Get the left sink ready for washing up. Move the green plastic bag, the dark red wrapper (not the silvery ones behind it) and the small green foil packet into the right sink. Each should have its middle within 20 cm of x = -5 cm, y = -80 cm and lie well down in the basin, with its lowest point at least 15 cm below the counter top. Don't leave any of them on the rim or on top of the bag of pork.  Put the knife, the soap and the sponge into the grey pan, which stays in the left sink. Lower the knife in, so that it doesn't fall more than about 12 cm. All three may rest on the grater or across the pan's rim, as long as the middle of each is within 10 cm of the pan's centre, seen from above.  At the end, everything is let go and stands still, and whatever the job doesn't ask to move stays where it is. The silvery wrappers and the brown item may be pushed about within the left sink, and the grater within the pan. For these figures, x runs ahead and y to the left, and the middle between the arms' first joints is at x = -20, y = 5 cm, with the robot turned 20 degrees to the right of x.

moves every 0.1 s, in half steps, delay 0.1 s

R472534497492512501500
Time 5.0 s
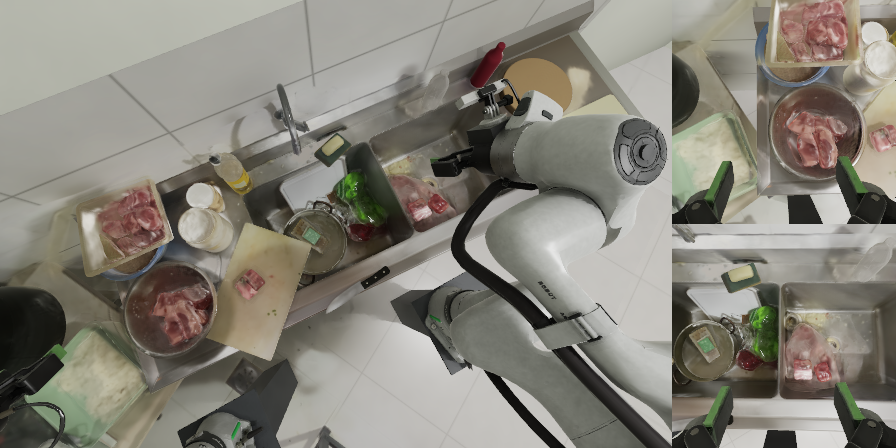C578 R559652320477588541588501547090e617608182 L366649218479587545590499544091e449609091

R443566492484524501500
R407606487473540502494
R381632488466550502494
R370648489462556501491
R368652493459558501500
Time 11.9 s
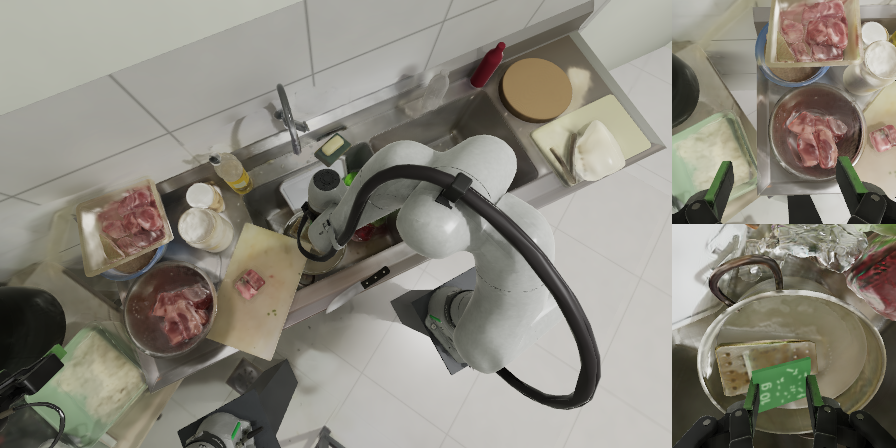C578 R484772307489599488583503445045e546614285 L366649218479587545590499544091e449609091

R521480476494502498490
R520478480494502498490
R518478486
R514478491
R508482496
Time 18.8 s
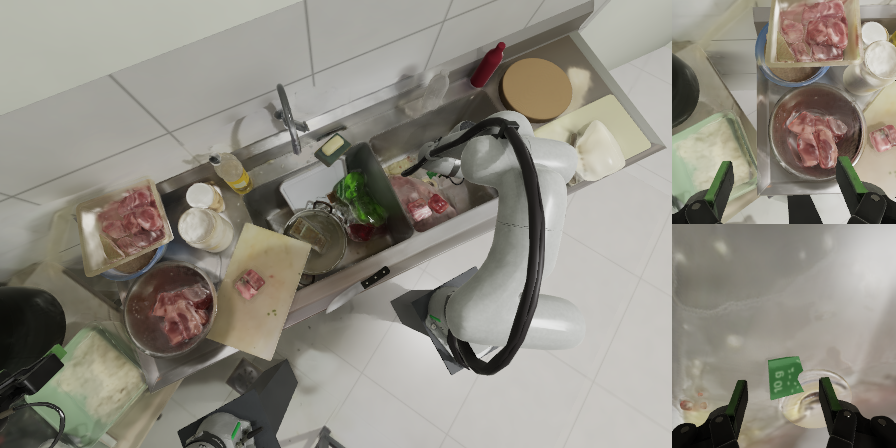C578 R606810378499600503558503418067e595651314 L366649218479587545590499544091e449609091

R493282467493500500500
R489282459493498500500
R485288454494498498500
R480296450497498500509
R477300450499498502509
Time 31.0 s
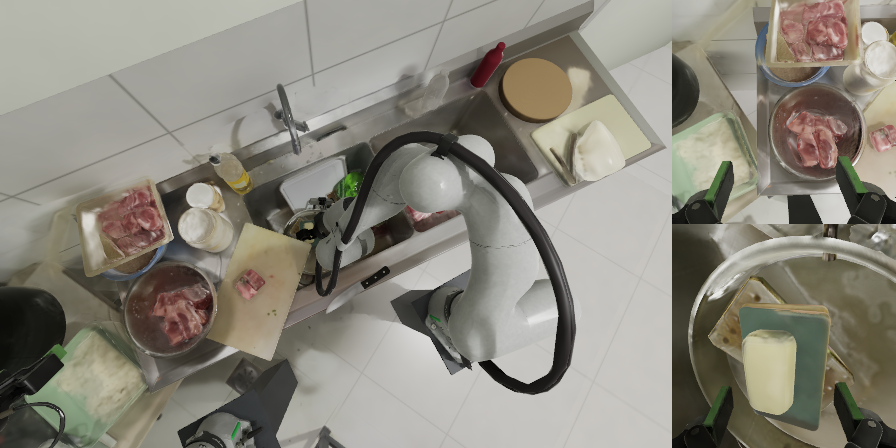C578 R475788296458590489589543514090e553638304 L366649218479587545590499544091e449609091

hold
R518464506
R533432510
R555398517501498498500
R574374518504496495500
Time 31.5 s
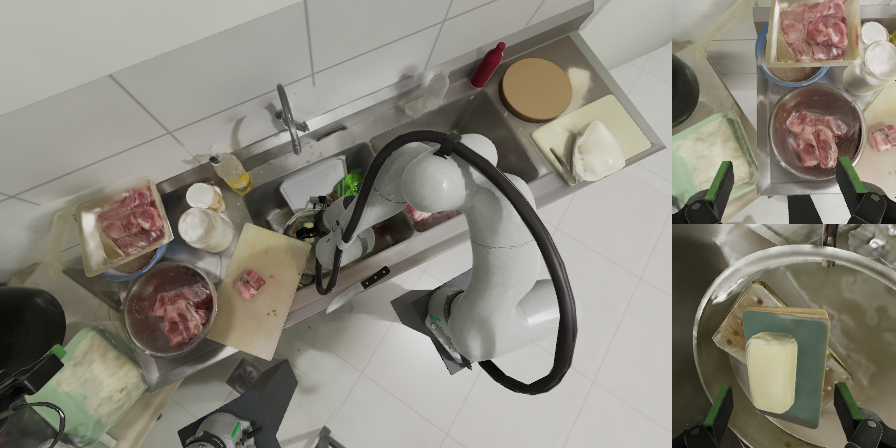C578 R476785298458590489589543514090e554635303 L366649218479587545590499544091e449609091

R612388547513486480500
R640410574525478464500
R657444601537468451500
R651466612545462444500
R599476578534468458500
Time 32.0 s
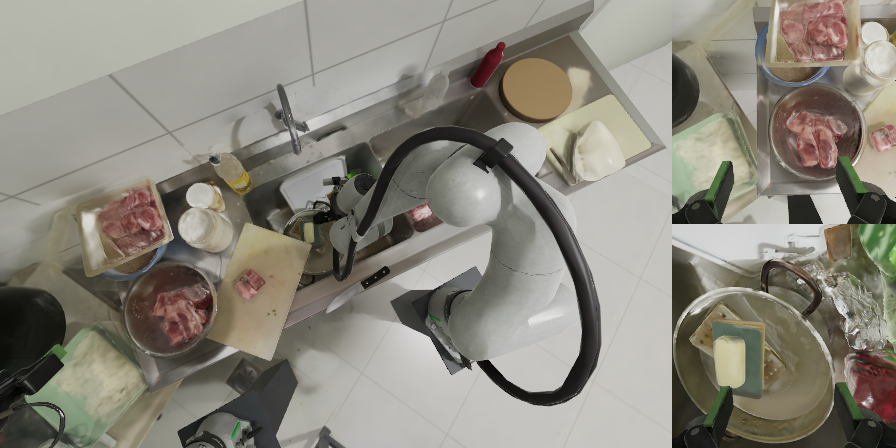C578 R497772312475597496593525526090e558615292 L366649218479587545590499544091e449609091

R573506563533468460500
R549520537523474470500
R570550563531468459500
R570566573531466456500
R568578582533466453500
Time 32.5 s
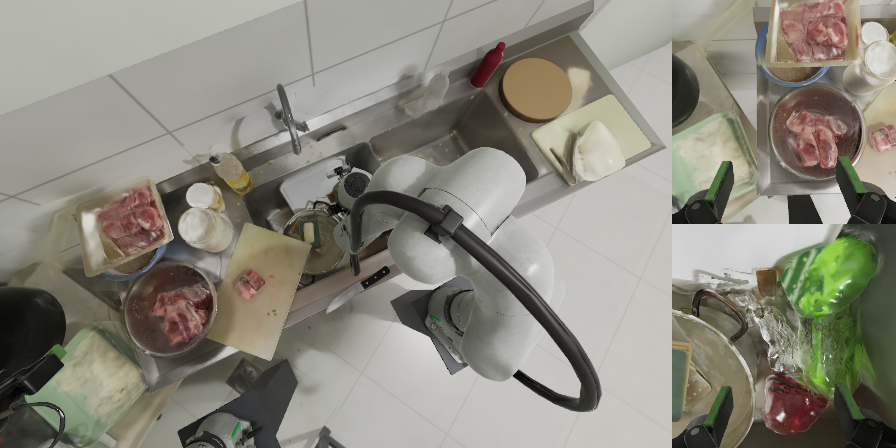C578 R511771324499599513590495543090e541610274 L366649218479587545590499544091e449609091

R543570563525474467500
R523556543516482479500
R509538527509488492500
R507520523505492496500
R508510519504494498500
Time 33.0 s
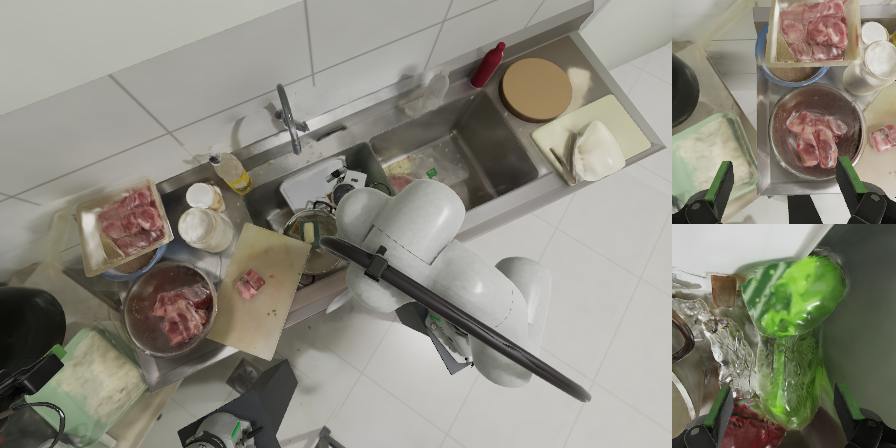C578 R518779331514596525583475551090e526621266 L366649218479587545590499544091e449609091

R506506515504494498500
R506508509
R505510506
R503510502
R502508501
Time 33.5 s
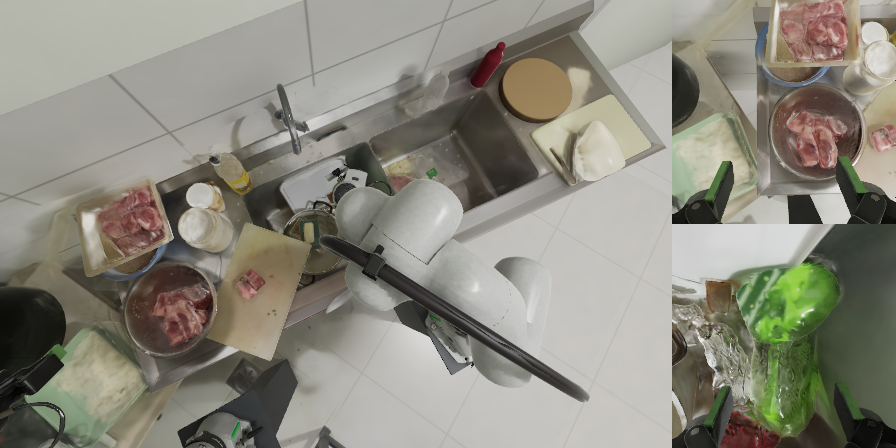C578 R518779333513595527582474551090e525622266 L366649218479587545590499544091e449609091

hold
hold
R498496499
R498496499
R500496497
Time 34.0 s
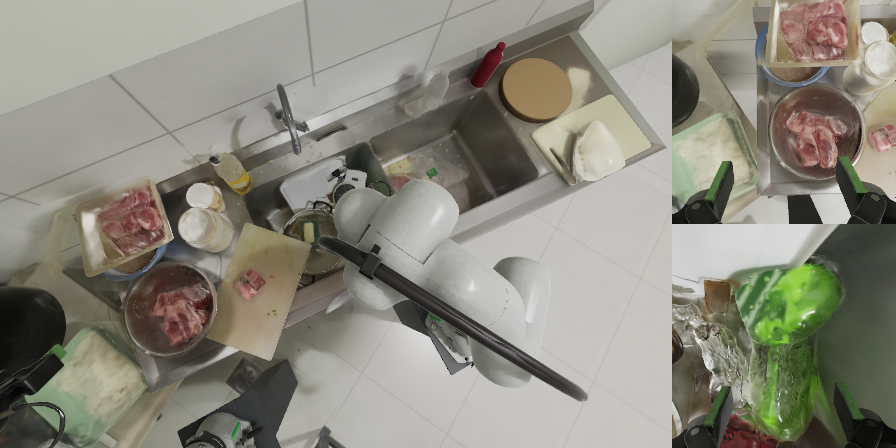C578 R518780334514595527581473552090e524624267 L366649218479587545590499544091e449609091

R501496498
R501496498
R501496498
R502498497
R502498497
R501498496
R508526503
R513554510
R517586518
R517614528
R513628535
R511630538
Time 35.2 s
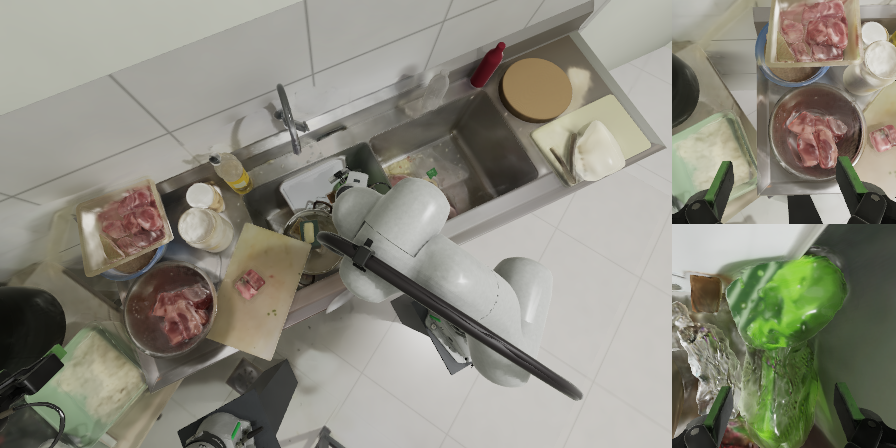C578 R521788335515595527581473552090e523630270 L366649218479587545590499544091e449609091

R505614534
R499594527
R494564518
R490538510
R489522504
